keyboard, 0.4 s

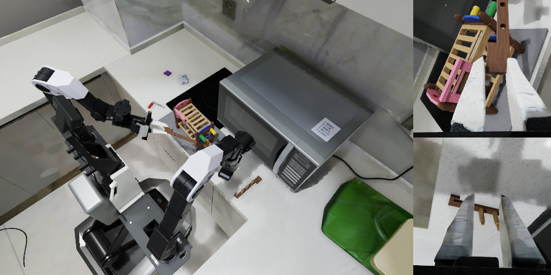R 93 899 395, 8 99 11, 50 -13 86, 27. L -170 803 533, 93 36 -4, -29 68 -68, 21. Camera 989, 0 85 53, 100 0 0

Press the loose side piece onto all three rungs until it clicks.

R> a48 r30 w19 i24 q12 j11 L> d4 f5 s11 x21
